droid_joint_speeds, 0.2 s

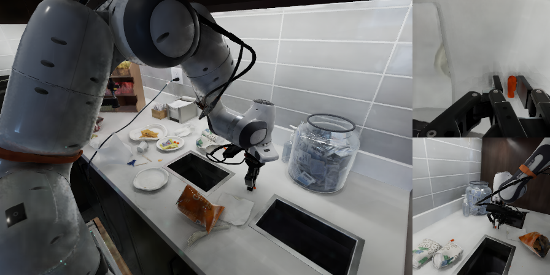R joints -4 29 0 -118 1 146 67, 585 -42 13, -2 1 -100, 96 29 -2, 25. Camera 43 -365 569, 60 64 -48, 72 -69 -2

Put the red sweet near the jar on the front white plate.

[0.00, 0.00, 0.00, -0.01, 0.00, 0.01, 0.00, 0.71]
